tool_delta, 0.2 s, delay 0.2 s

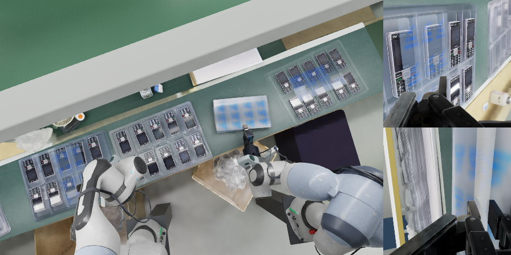R 269 1213 159, -11 37 92, 6 93 -37, 15. L -447 1084 -112, -78 55 -28, -52 -83 -18, 70. Camera 1272, 0 99 13, 100 0 0

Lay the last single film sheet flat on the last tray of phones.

R496497511504500501499 L500500500500500500499
